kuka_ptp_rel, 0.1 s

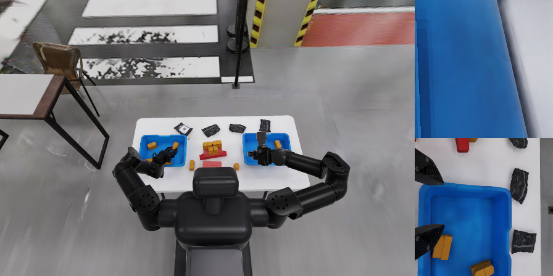R joints -84 -71 111 -121 -117 15 -50, 446 -266 181, 50 0 -86, 0 -100 0, 59. L joints -77 38 -146 -74 -70 29 -10, 563 266 31, 73 -23 -64, 31 95 0, 25. Camera -197 2 1437, 52 2 -86, 0 -100 -2

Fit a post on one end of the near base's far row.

R: GRIP(59.6)
L: PTP_REL {A1 0.03, A2 0.03, A3 0.04, A4 -0.02, A5 0.02, A6 0.20, A7 0.02}
L: GRIP(0.4)
